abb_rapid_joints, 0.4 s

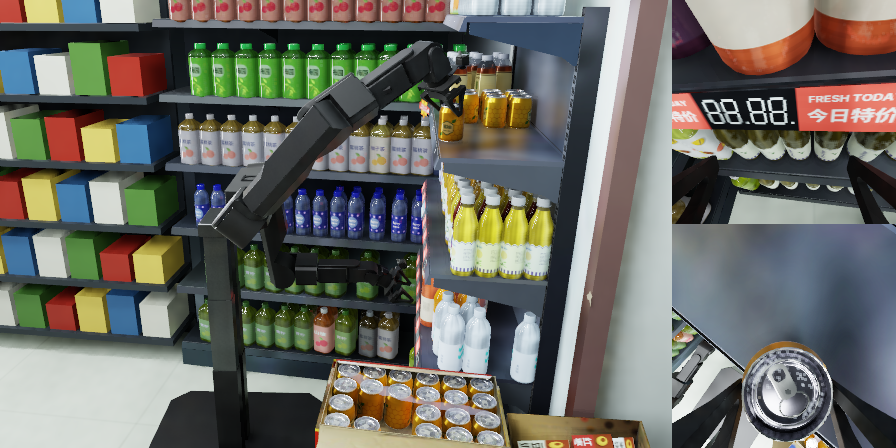R joints -140 14 116 -39 -134 8 89, 658 -122 84, 44 29 -85, 55 -84 -1, 64. L joints 7 -10 -1 83 -1 0 -30, 618 277 -642, 86 9 -50, 0 -98 -18, 99. Torso joints 91. Base. Camera 407 -1656 324, -3 94 -34, 100 3 0
T_ROB_R: MoveAbsJ [-139.8,14.4,115.6,-38.6,-134.5,7.8,89.4], vmax, fine, tool0;
T_ROB_R: g_MoveTo 63.9;
T_ROB_L: MoveAbsJ [6.7,-9.6,-1.0,83.2,-0.6,0.0,-30.0], vmax, fine, tool0;
T_ROB_L: g_MoveTo 99.5;
Set_torso [91.2];
Set_base [0.0,0.0,0.0];

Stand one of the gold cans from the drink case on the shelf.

T_ROB_R: MoveAbsJ [-137.9,12.8,115.6,-36.1,-134.5,9.2,89.4], vmax, fine, tool0;
T_ROB_R: g_MoveTo 23.0;
T_ROB_L: MoveAbsJ [6.7,-9.6,-1.0,81.3,-0.8,0.0,-28.4], vmax, fine, tool0;
T_ROB_L: g_MoveTo 99.2;
Set_torso [85.7];
